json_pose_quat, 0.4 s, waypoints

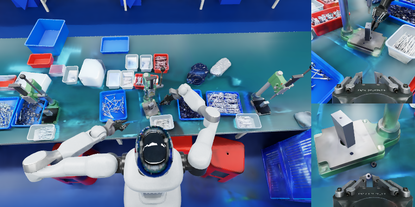R 593 -83 11, 2 60 -80, 100 -3 0, 13. L 370 186 137, 53 -53 -67, -71 -71 0, 27. Camera -143 11 1407, 47 -3 -88, -3 -100 2
{"right": {"position": [0.593, -0.083, 0.011], "rotation": [0.221, -0.680, -0.661, -0.230], "gripper": 0.013}, "left": {"position": [0.370, 0.186, 0.137], "rotation": [0.158, 0.844, -0.347, 0.377], "gripper": 0.027}}

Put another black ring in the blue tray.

{"right": {"position": [0.591, -0.086, 0.024], "gripper": 0.000}, "left": {"gripper": 0.028}}
